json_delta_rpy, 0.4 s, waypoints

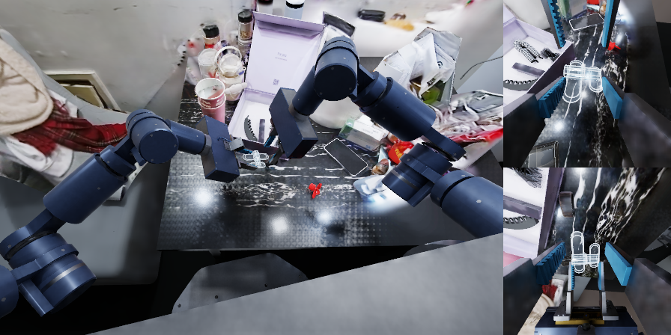R 493 -155 135, -2 34 -94, -100 -3 0, 50. L 490 -95 117, 2 -71 -71, -100 -4 0, 46. Base. Head -12 62. Camera 152 -16 705, 47 -12 -88, -21 -98 2

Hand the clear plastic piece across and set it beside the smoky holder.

{"right": {"grip": 0.46}, "left": {"position": {"x": 0.0, "y": 0.1, "z": 0.0}, "grip": 0.44}, "head": {"pan": 0.0, "tilt": -0.1}}
